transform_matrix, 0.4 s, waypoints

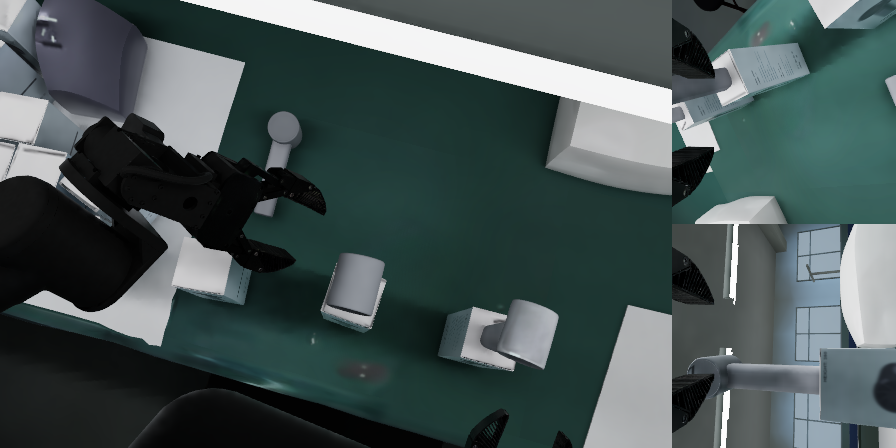R 134 -222 279, 97 -10 21, 10 99 0, 62. L 280 90 285, 8 -59 -80, 91 -29 31, 62. Camera 159 12 964, 20 6 -98, 27 -96 0
right matrix: 0.206 0.101 0.973 0.134 -0.019 0.995 -0.100 -0.222 -0.978 0.002 0.207 0.279; gripper: 0.062
left matrix: 0.417 0.905 0.079 0.280 0.749 -0.293 -0.593 0.090 -0.514 0.307 -0.801 0.285; gripper: 0.062

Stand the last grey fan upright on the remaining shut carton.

right matrix: 0.205 0.102 0.973 0.134 -0.018 0.995 -0.100 -0.222 -0.979 0.003 0.206 0.279; gripper: 0.064
left matrix: 0.741 0.664 0.100 0.346 0.639 -0.650 -0.411 0.124 -0.208 0.368 -0.906 0.223; gripper: 0.063
